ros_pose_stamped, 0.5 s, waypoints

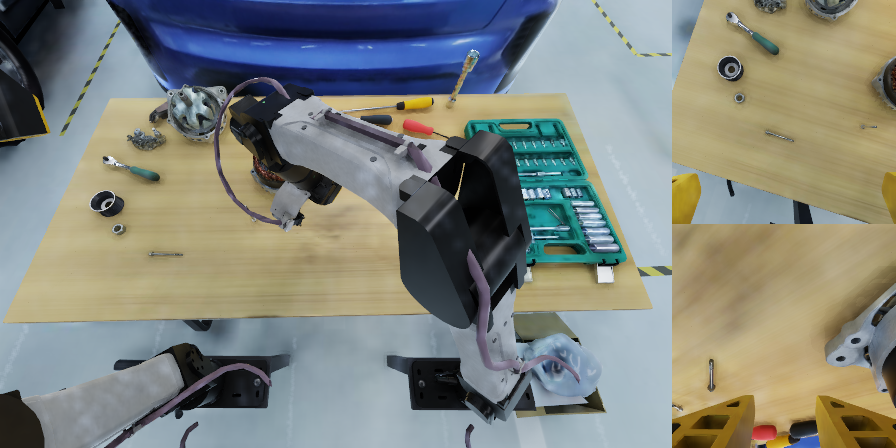R 354 37 91, 29 -24 -92, 59 80 -2, 30. L 235 353 362, 45 16 -88, 32 -95 -1, 94. Camera 59 5 557, 41 0 -91, 1 -100 0
right_pose: {position: {x: 0.3540, y: 0.0370, z: 0.0912}, orientation: {x: 0.305, y: 0.932, z: -0.071, w: 0.181}}
right_gripper: {position: 0.0303}
left_pose: {position: {x: 0.2352, y: 0.3532, z: 0.3618}, orientation: {x: -0.956, y: -0.157, z: -0.245, w: 0.043}}
left_gripper: {position: 0.0940}

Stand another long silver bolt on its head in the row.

right_pose: {position: {x: 0.3866, y: -0.0769, z: 0.0864}, orientation: {x: 0.426, y: 0.896, z: -0.052, w: 0.109}}
right_gripper: {position: 0.0314}
